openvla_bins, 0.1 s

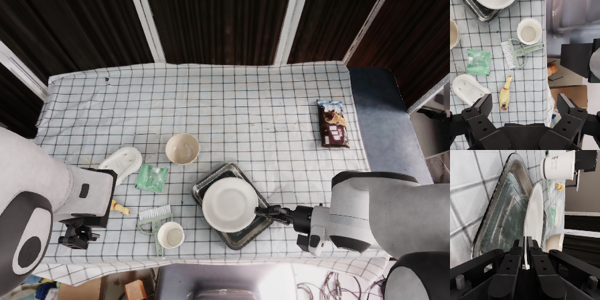R 112 189 802, -86 -5 50, -41 -50 -76, 3. L -266 134 553, -1 41 91, -4 91 -41, 85. Camera 865, -1 -40 -92

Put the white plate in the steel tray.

128 128 128 128 128 128 0 128 128 128 128 128 128 255
